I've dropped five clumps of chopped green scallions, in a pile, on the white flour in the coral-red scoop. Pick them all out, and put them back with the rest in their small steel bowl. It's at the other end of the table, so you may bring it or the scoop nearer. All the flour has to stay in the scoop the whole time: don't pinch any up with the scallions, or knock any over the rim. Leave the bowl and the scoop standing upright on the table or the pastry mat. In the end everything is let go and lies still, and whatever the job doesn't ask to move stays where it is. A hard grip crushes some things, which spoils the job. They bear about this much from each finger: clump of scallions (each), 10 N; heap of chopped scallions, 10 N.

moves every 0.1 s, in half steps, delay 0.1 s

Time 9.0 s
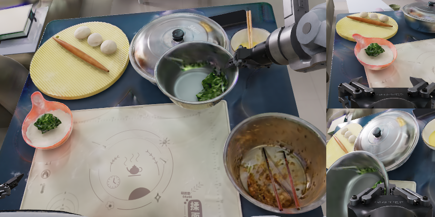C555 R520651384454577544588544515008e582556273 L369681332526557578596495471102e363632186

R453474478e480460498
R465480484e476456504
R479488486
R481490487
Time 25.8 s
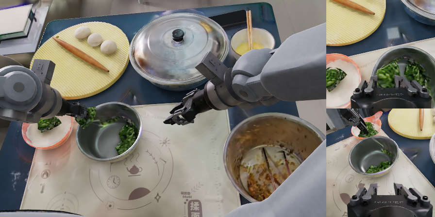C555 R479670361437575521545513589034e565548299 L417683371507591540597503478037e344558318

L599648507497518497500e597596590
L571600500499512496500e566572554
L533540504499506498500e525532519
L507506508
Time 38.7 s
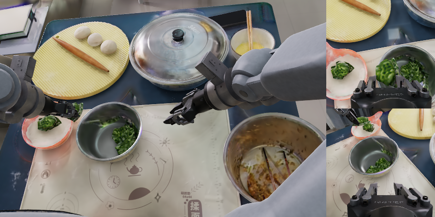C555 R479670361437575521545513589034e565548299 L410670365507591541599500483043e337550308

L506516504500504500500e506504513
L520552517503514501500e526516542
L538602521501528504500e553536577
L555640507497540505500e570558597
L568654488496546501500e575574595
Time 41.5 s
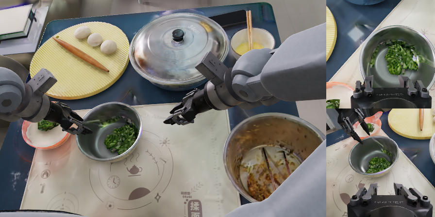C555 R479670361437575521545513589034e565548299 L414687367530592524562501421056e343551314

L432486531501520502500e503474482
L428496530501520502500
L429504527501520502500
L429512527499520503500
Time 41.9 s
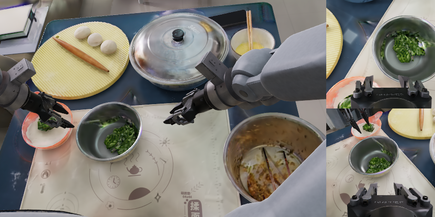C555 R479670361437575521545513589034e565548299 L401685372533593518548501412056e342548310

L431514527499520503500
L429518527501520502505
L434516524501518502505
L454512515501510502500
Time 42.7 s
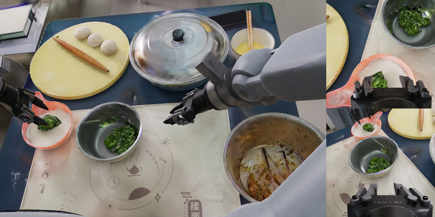C555 R479670361437575521545513589034e565548299 L381689379534593509526500403060e341552313

L477506507501506502500
L480506504501506502500
L484506503
L488504502500502500500
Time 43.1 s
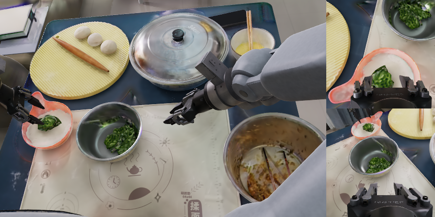C555 R479670361437575521545513589034e565548299 L377690381534594508521501402060e341553314

L490504501498504501500
L488506502
L489506504500504500500
L490504503
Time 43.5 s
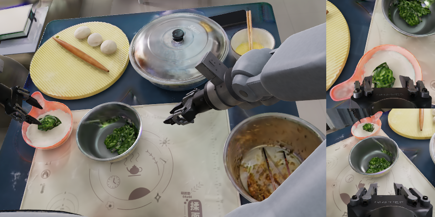C555 R479670361437575521545513589034e565548299 L375691381534594507519500402060e341554314

L492502502
L496502501
hold
hold
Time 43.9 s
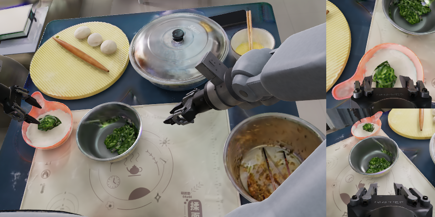C555 R479670361437575521545513589034e565548299 L374691382534594507518501402060e341555315

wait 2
L504514501493498498500
L509528501487496498500
L510532505489498499500
L507524508494498500500
L504520505493498498500
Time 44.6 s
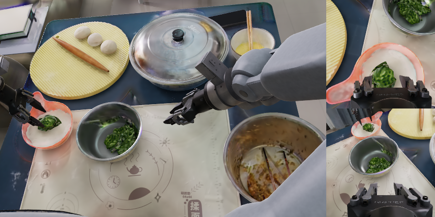C555 R479670361437575521545513589034e565548299 L376696382535594501520493402060e343559319

L504510505
L502508506
L503508503
L504512501
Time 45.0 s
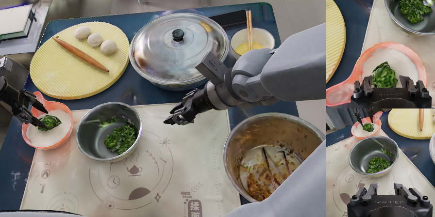C555 R479670361437575521545513589034e565548299 L376699382536593498520490403060e345562322

L505512503
L506512504
L503512503
L503506503503500501495
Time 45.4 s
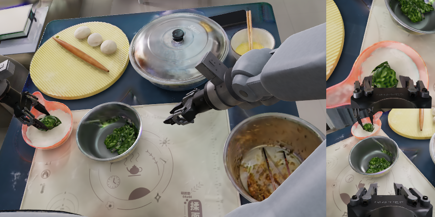C555 R479670361437575521545513589034e565548299 L376701382536593498520490403060e345563323

L503502503503500501495
L504500499500500500495
L500500500500500500495
L500500500500500500495
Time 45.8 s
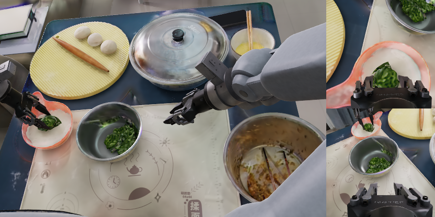C555 R479670361437575521545513589034e565548299 L377702382536593499520491402055e345564323

L500500500500500500495
L500500500500500500495
L500500500500500500495
L500500500500500500495
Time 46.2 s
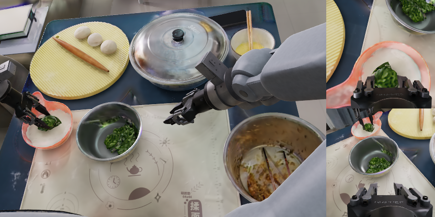C555 R479670361437575521545513589034e565548299 L377702382536593499520491402049e345564323

L500500500500500500495
L500500500500500500495
L500500500500500500495
L500500500500500500495
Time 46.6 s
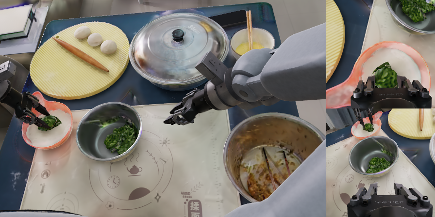C555 R479670361437575521545513589034e565548299 L377702382536593499520491402047e345564323

L500500500500500500508
hold
hold
hold
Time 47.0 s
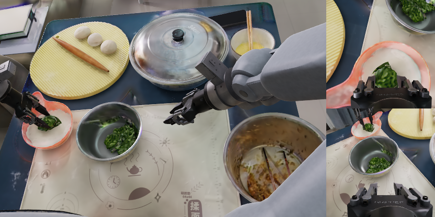C555 R479670361437575521545513589034e565548299 L377702382536593499520491402046e345563322

L500484500500494500500
L500466500500490500500
L511458496502478499500
L523462488504468501500
L537468477502464499500
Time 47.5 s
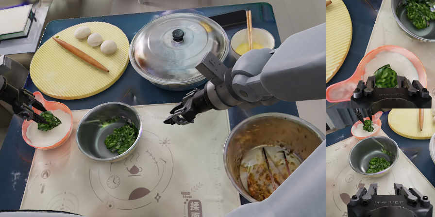C555 R479670361437575521545513589034e565548299 L377695383535593505532493406046e343559318

L545472470502466499500
L546472472502466499500
L549470469502466499500
L548470472504466499500
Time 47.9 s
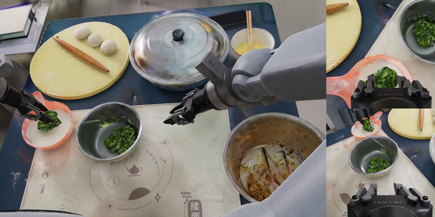C555 R479670361437575521545513589034e565548299 L384689379532593517556496418046e338552310

L549472471504468499500
L548472472502468499500e505472482
L548470474502468499500e518464490
L542470476503468501500
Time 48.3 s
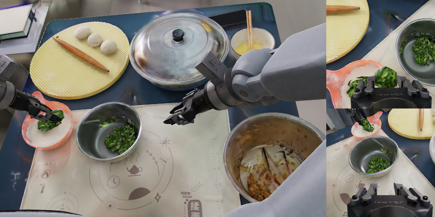C555 R479670361437575521545513589034e565548299 L393683375526593527576497435046e336548305

L543474471503466501500
L546470474504466501500
L546470474504468499500
L546470474504468499500e532472508
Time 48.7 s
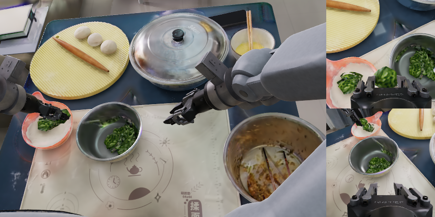C555 R479670361437575521545513589034e565548299 L400678371517592535590499457046e339543304

L545470477503468501500e536474513
L539474479503472501500
L536476482504474501500
L520488485503486501500
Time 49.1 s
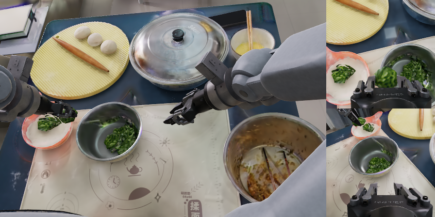C555 R479670361437575521545513589034e565548299 L408672367508591540598500480046e344539306

L512496492e497508505
Le490512501
hold
hold
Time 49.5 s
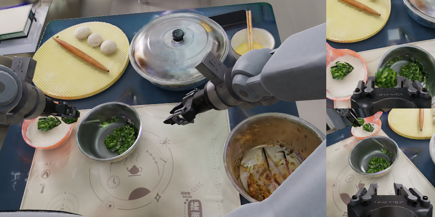C555 R479670361437575521545513589034e565548299 L410671366507591541599500483046e346540307

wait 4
L505512509500504500500e506506513
L523546532501516502500e528524546
L545590553501532502500e553548584
L563626551501542502500e569572602
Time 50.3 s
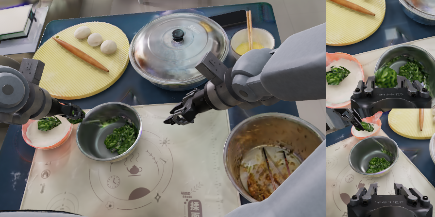C555 R479670361437575521545513589034e565548299 L414677369510591541597501474046e349544313

L569642530496546501500e575588600
L570632507496542499500e566588579
L546590500496528499500e543562549
L520538502497510499500e519528519
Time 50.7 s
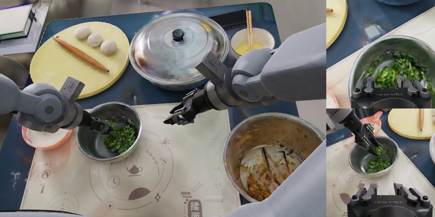C555 R479670361437575521545513589034e565548299 L427703373521592534584501446046e362558330

L503504510
L502498506
L503498503
L501498504
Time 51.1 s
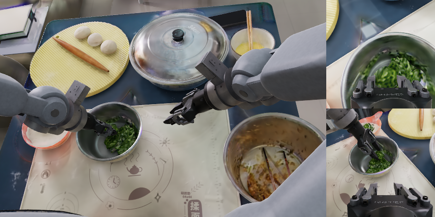C555 R479670361437575521545513589034e565548299 L428706373522592533583500444046e364561332

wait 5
L500500500500500500514
L500500500500500500514
L500500500500500500511
hold
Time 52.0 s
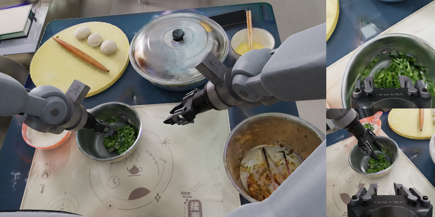C555 R479670361437575521545513589034e565548299 L428706373522592533583500444058e364561332

hold
hold
hold
L497482497500510500500
L492464494501518502500
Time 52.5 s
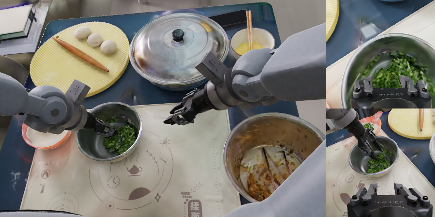C555 R479670361437575521545513589034e565548299 L428705373523592533582500442059e363560331

L477446495501526502500
L468438492498532501500
L451442499499532503500
L444450504499532503500
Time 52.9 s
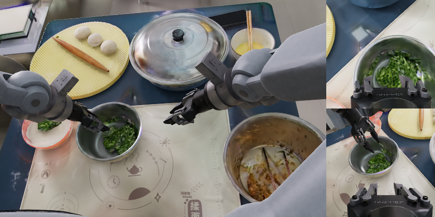C555 R479670361437575521545513589034e565548299 L424694373528592527568500427059e358551325

L438462510499530503500
L436468517501528502500
L434476515501528502500
L432482518501528502500
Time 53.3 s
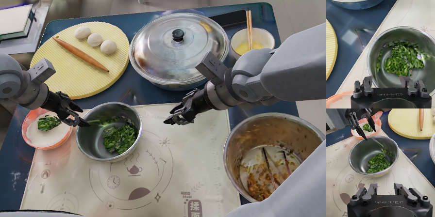C555 R479670361437575521545513589034e565548299 L413687374533593519549500413059e353545318

L430490517501528502500
L430496517501528502500
L429506515501526502500
L429512515501526502500
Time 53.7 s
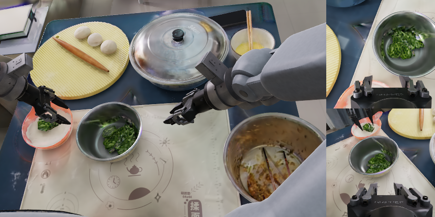C555 R479670361437575521545513589034e565548299 L399685376535593511529501404059e350545316

L430518510501526502500
L430518512501526502500
L430520512501526502500
L435518513501524502500
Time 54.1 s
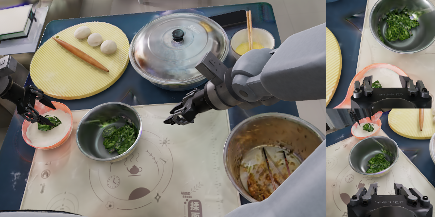C555 R479670361437575521545513589034e565548299 L386688378536593504509501400059e348548317

L456512508501514502500
L465510507500512500500
L466510505500516500500
L462512506501514502500
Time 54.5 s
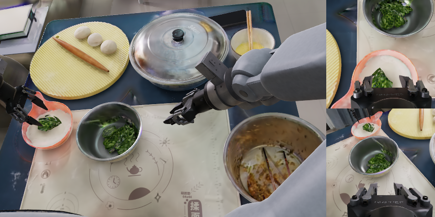C555 R479670361437575521545513589034e565548299 L378690379536593499496501400059e348552319

L472508505501510502500
L478508503498506501500
L482506502498506501500
L484506503500506500500
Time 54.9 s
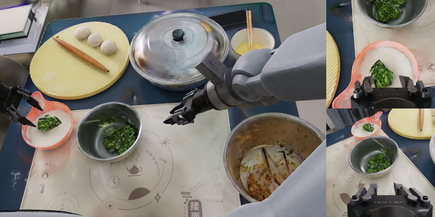C555 R479670361437575521545513589034e565548299 L373692380535594496489500401059e347555320

L490504501
L489504499500504500500
L489504499
L485506501500506500500
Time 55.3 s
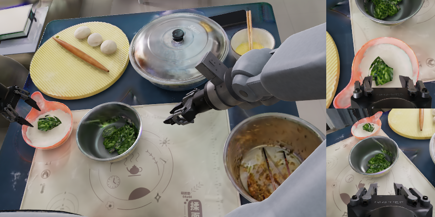C555 R479670361437575521545513589034e565548299 L371692380535594495486500401059e347556321

L487506500
L492504501
hold
hold
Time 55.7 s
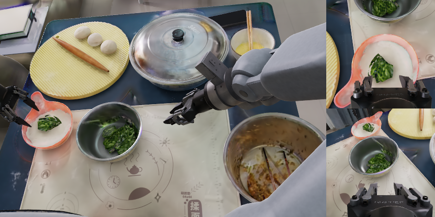C555 R479670361437575521545513589034e565548299 L369693381535594495483500401059e347557321

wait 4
L506514498506498500495
L510528499512496498495
L511530490510494499495
L508524491504496499495
L509518495502500499495
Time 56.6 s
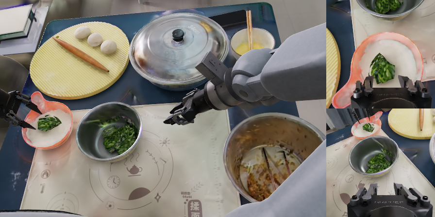C555 R479670361437575521545513589034e565548299 L370697380535594502486507401055e345557320

L506516500
L506512500
L506512500
L505510503
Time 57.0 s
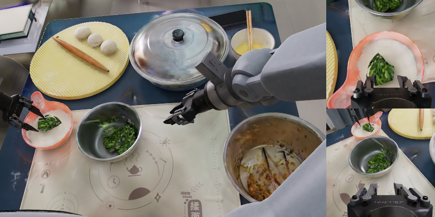C555 R479670361437575521545513589034e565548299 L371701380536593502486507401051e346559321

L505510503
L505510503
L503506503
L501502504
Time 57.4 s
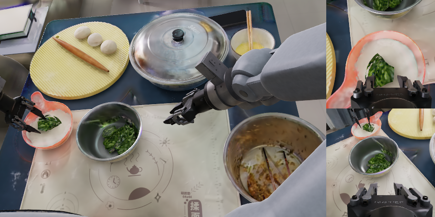C555 R479670361437575521545513589034e565548299 L371703380536593502486507401051e346560322

L501500504
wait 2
L503500501500498500495
L501500502500498500495
L500500500500500500495
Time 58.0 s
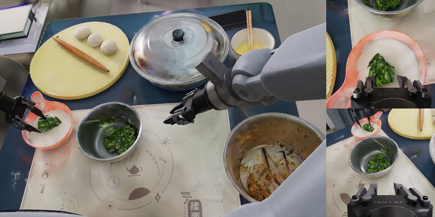C555 R479670361437575521545513589034e565548299 L371703380536593502486508401049e346560322

L500500500500500500495
L500500500500500500495
L499500498500500500495
L499500498500500500495
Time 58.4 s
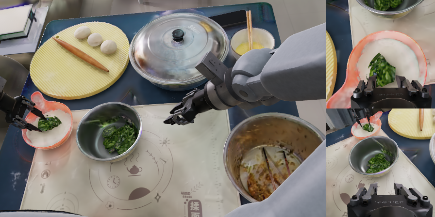C555 R479670361437575521545513589034e565548299 L371703380536593503486508401043e346560322

L499500498500500500495
L499500498500500500495
L499500498500500500495
L500500500500500500495
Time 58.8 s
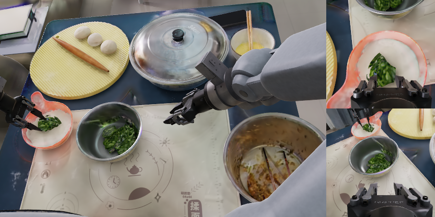C555 R479670361437575521545513589034e565548299 L372703380536593503486508401039e346560322

L500500500500500500495
L500500500500500500508
hold
hold
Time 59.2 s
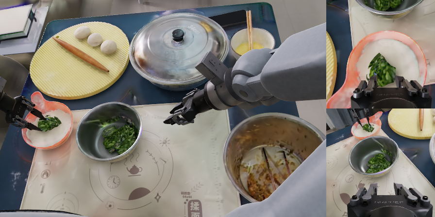C555 R479670361437575521545513589034e565548299 L372703380536593503486508401038e346560322

hold
L500484500500494500500
L500466500499488498500
L510460499499476498500
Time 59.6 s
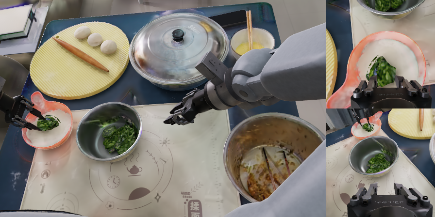C555 R479670361437575521545513589034e565548299 L371701380536593504489508401038e346558321

L519466494499466498500
L534470487499464496500
L539474483499464496500
L542474482499464496500
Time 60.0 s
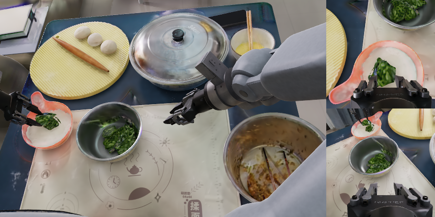C555 R479670361437575521545513589034e565548299 L375694380535593512513508401038e343552315

L542476480499464496500
L542476480499464496500
L542476480499464496500
L545474483499464496500
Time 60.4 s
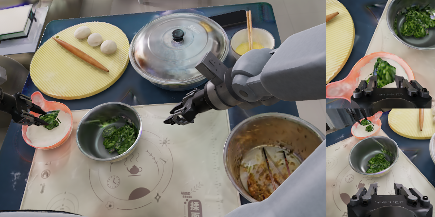C555 R479670361437575521545513589034e565548299 L382689377532592521540507409038e341547309

L545474483499466496500
L545474483499466496500
L542474482499464496500
L545474483499464496500
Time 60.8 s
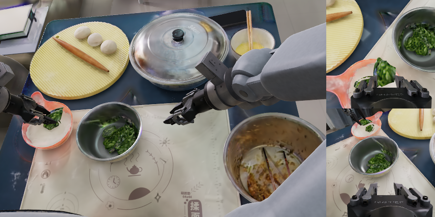C555 R479670361437575521545513589034e565548299 L389684374527592529564506423038e339544305

L545474483499466496500
L543474484499466496500
L541474484499466498500
L543474484499466498500
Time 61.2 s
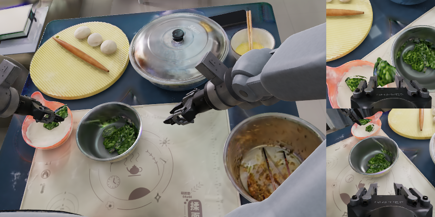C555 R479670361437575521545513589034e565548299 L397679371521591535582503443038e339542303

L545472483501466497500
L544472486501466497500
L543474484501466496500
L540476487501468496500
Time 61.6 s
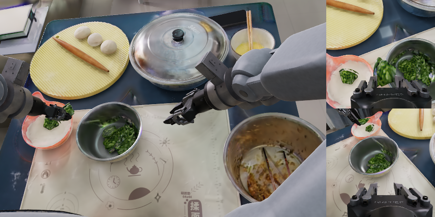C555 R479670361437575521545513589034e565548299 L404674368512591540595502468038e343539304

L535480486499470498500
L523486494500484500500
L510494499e493510504
Le485514501
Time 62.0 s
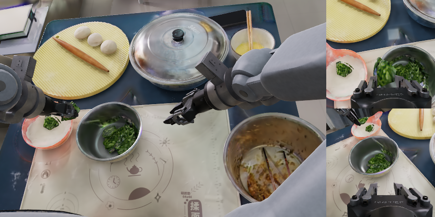C555 R479670361437575521545513589034e565548299 L410670366506591541599500483038e348537307

hold
hold
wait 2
L505508503e506506511
L513532506499502503500e519518534
